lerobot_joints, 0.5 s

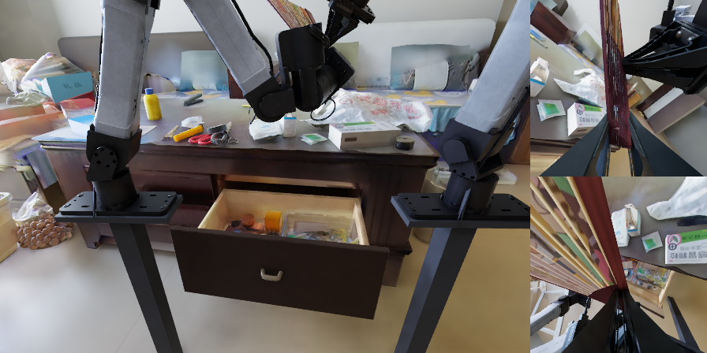R joints 33 80 88 -65 -12 31, 267 -96 798, 33 47 -82, 17 -88 -43, 9. L joints -80 111 51 69 -57 -39, 219 -108 739, 92 -38 9, -32 -61 73, 21. Camera -408 1 801, 89 7 -45, 6 -100 -3
{"right_j1.pos": 32.5, "right_j2.pos": 80.5, "right_j3.pos": 88.3, "right_j4.pos": -64.8, "right_j5.pos": -12.4, "right_j6.pos": 30.9, "right_grip.pos": 9, "left_j1.pos": -79.6, "left_j2.pos": 110.5, "left_j3.pos": 50.6, "left_j4.pos": 69.4, "left_j5.pos": -57.2, "left_j6.pos": -38.7, "left_grip.pos": 22}

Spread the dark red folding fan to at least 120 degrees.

{"right_j1.pos": 22.9, "right_j2.pos": 80.1, "right_j3.pos": 83.5, "right_j4.pos": -67.4, "right_j5.pos": -18.7, "right_j6.pos": 49.4, "right_grip.pos": 8, "left_j1.pos": -79.7, "left_j2.pos": 111.1, "left_j3.pos": 50.8, "left_j4.pos": 71.2, "left_j5.pos": -57.7, "left_j6.pos": -38.6, "left_grip.pos": 10}
